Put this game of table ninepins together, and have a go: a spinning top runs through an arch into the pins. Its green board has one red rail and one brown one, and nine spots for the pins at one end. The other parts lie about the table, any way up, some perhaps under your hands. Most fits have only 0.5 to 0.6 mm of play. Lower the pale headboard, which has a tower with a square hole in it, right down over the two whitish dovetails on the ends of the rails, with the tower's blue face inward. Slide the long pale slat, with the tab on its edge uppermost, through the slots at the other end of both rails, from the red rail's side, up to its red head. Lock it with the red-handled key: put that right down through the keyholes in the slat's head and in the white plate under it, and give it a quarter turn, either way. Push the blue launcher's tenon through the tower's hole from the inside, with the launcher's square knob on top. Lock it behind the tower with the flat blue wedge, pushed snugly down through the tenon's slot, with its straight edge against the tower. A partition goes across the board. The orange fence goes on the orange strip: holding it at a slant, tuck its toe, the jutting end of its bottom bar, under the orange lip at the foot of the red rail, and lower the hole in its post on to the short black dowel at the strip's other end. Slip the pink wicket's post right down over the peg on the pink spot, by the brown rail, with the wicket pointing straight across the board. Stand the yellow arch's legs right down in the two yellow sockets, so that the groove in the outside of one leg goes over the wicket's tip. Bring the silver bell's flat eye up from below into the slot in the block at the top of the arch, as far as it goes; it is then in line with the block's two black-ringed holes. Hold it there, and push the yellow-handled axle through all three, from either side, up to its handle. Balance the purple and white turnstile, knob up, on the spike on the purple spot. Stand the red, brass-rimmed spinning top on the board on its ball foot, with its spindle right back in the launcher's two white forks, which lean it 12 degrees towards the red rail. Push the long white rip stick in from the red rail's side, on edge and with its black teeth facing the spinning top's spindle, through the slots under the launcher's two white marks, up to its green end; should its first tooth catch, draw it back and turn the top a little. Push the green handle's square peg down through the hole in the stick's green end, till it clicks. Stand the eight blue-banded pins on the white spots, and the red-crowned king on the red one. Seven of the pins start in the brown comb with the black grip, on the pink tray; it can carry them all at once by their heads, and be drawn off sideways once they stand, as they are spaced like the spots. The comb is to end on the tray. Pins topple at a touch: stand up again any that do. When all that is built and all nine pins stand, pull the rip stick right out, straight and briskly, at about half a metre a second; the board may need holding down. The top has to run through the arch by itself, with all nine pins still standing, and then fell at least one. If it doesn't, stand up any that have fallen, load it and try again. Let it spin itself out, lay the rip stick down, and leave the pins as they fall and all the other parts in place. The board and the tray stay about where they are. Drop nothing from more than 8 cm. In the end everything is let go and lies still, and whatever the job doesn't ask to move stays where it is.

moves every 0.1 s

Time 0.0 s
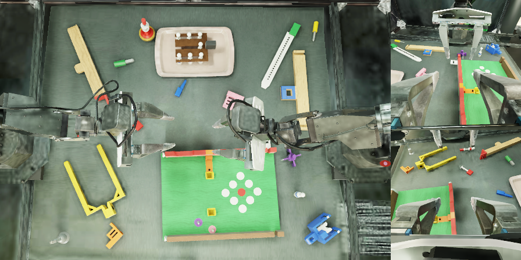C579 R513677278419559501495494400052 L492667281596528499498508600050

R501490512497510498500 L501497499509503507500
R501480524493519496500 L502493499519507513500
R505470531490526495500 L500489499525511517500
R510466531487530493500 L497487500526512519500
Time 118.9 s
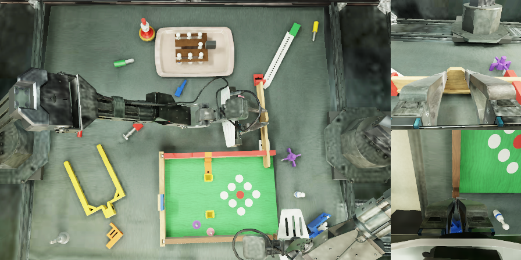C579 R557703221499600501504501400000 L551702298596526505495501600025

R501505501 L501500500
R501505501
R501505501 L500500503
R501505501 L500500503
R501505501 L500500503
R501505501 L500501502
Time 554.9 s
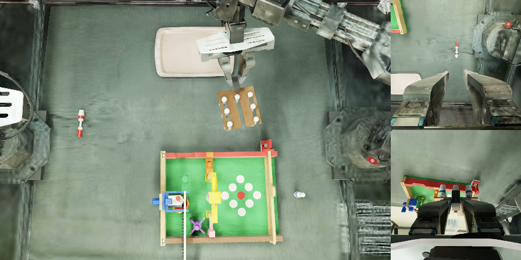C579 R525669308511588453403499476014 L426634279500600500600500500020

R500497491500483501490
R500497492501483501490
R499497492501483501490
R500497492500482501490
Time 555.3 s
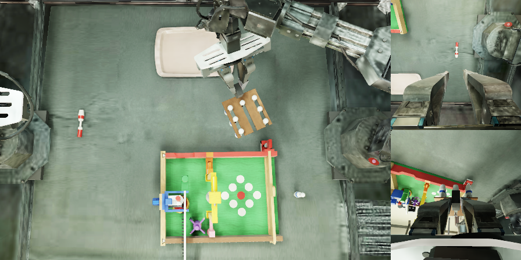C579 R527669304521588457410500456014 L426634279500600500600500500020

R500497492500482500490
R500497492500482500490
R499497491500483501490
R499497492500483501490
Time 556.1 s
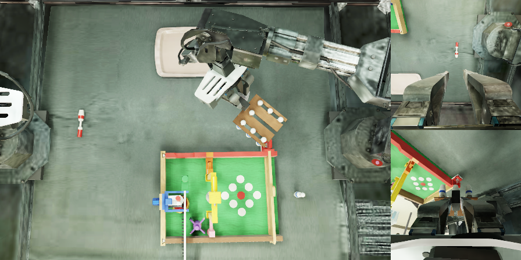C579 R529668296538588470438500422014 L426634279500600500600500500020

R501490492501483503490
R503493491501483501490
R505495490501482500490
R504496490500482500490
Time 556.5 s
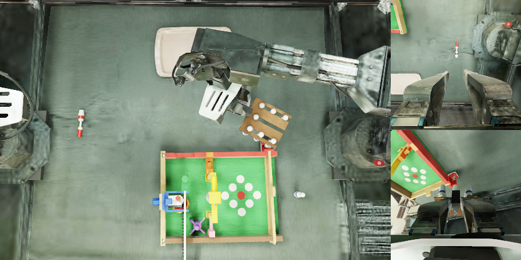C579 R530668292543588479456500410014 L426634279500600500600500500020

R504496491500482501490
R504495491500483501490
R504495490500483501490
R504496490500482500490
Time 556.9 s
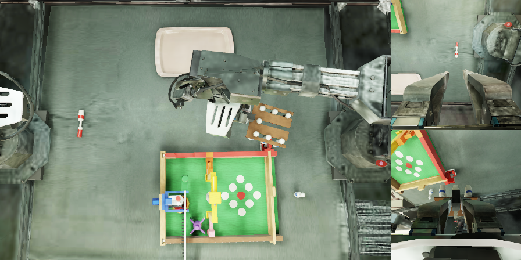C579 R531667288547588489477500403014 L426634279500600500600500500020

R503496491501482501490
R504497491501483500490
R503496491500483501490
R503497491500483501490
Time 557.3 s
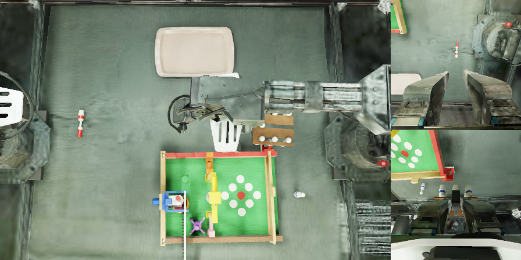C579 R532667285548588500498501400014 L426634279500600500600500500020

R503497491500482501490
R502497491500482501490
R502497491500482501490
R502498492500484500490
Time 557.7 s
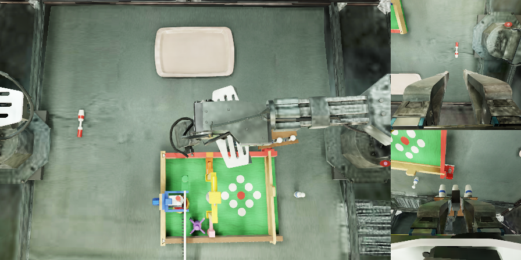C579 R533667281547588510520500402014 L426634279500600500600500500020

R502499493500486500490
R502499495500489500490
R501500496501490500490
R501501496500489500490
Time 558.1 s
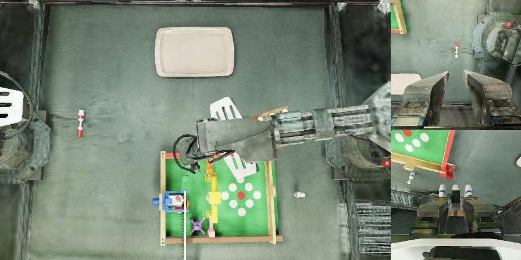C579 R534668278546587517534501406014 L426634279500600500600500500020

R500501495500488500490
R500500497500492500490
R500499499500496500490
R500498501
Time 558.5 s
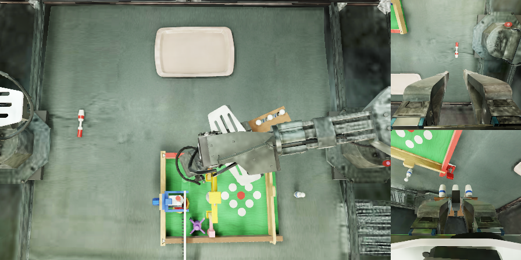C579 R534669277545587521542500409014 L426634279500600500600500500020

R501498502
R500498502
R500498502
R500498502
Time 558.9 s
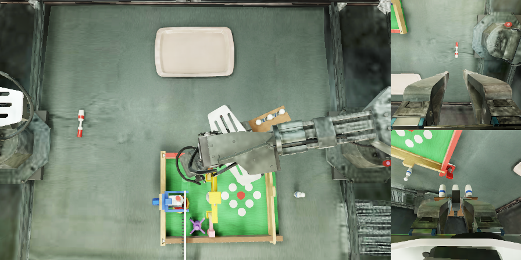C579 R534669277545587521543500410014 L426634279500600500600500500020

R500498502
hold
hold
R501500497500494500490
R502499493500488501490
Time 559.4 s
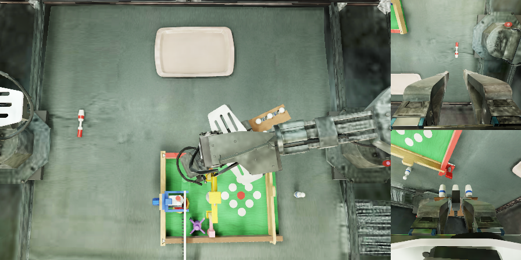C579 R534668277544587523546500411014 L426634279500600500600500500020

R502500488500484501490
R502501486500482500490
R502502486501481500490
R502502487501482500490
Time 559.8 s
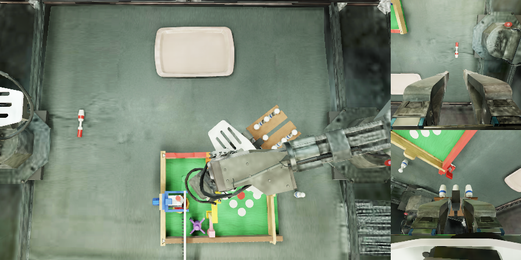C579 R535668273537587531564500423014 L426634279500600500600500500020

R502502487501482500490
R503502488501482500490
R502502488501482500490
R502502488501482500490
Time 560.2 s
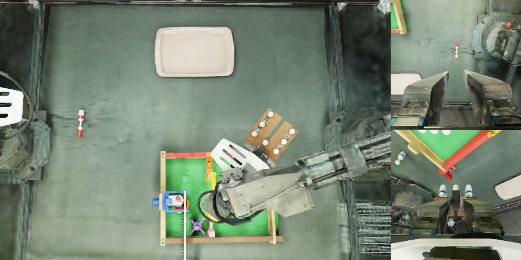C579 R536668269529587539579501439014 L426634279500600500600500500020

R502503488501482499490
R502503487501482500490
R503503487500482500490
R502503487500482500490
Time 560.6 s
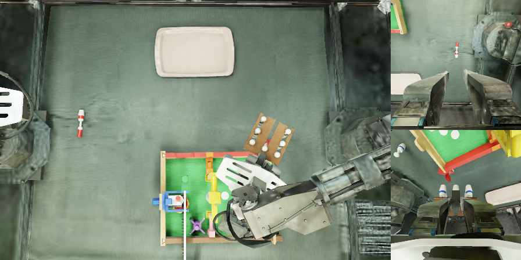C579 R537668265520587544591500458014 L426634279500600500600500500020

R502504487501482500490
R502504488501482500490
R503504487501482500490
R502503487501482500490
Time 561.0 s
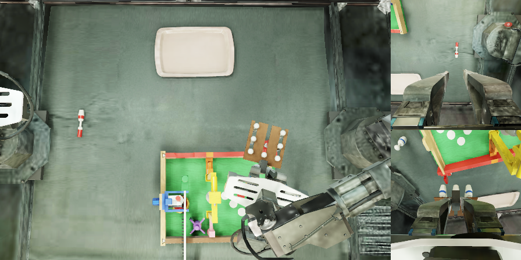C579 R538669261510587548598501478014 L426634279500600500600500500020

R502504487501482500490
R502505487501482499490
R502505487501482499490
R502504486501482500490
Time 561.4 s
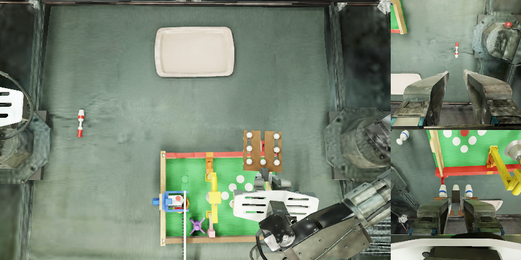C579 R539669257500587549600500500014 L426634279500600500600500500020

R502504486501482500490
R502505486501482500490
R502506486501482500490
R502506486501482500490
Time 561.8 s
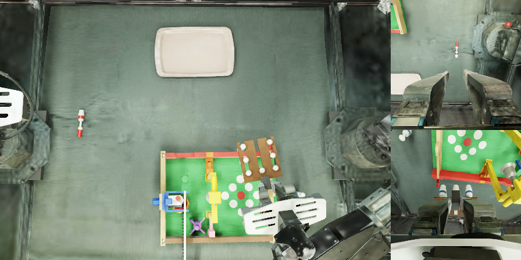C579 R540670252489587548598501522014 L426634279500600500600500500020

R502506486501482500490
R502507486501482500490
R502507485501482500490
R502507485502482499490
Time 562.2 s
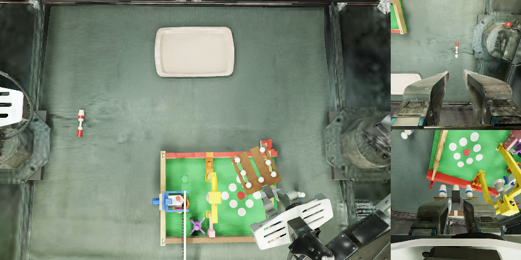C579 R541671248479587544591501542014 L426634279500600500600500500020

R502508484502481499490
R503508484501481500490
R503510483501482500490
R503511482501482500490
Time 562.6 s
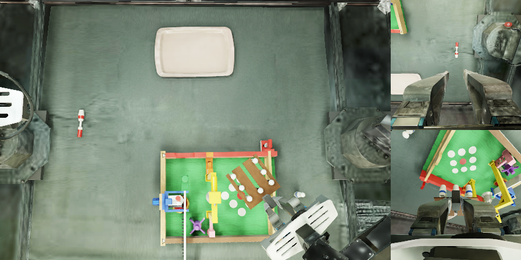C579 R542673243469587538579501561014 L426634279500600500600500500020

R504520479502484499490
R505529476503485498490
R503536483503490498490
R502537491503495498490
